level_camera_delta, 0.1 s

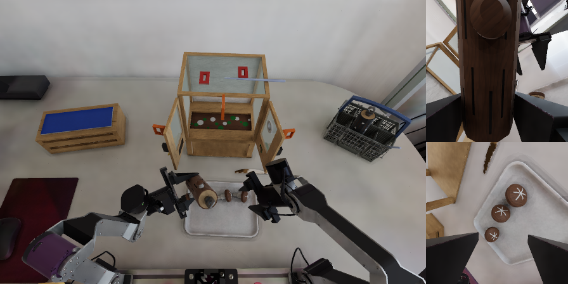R 114 727 232, -51 83 22, 50 49 -71, 65. L -40 664 261, 90 -2 44, 34 66 -67, 51. Camera 848, 1 85 52, 100 -1 0

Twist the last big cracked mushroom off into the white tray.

R528480483512503506501 L512499503493494495459
